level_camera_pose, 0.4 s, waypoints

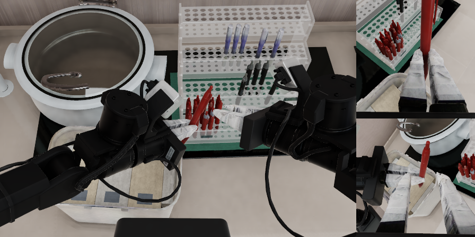R 86 521 330, -72 37 59, 69 46 55, 34. L 27 586 337, 69 46 55, 64 -4 -77, 8. Camera 854, 1 86 52, 100 -2 0
R521630333428537559569546555034 L507647334569546555564496423008

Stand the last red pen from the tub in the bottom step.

R518632337429537559570546555026 L507647334570546555564496423000
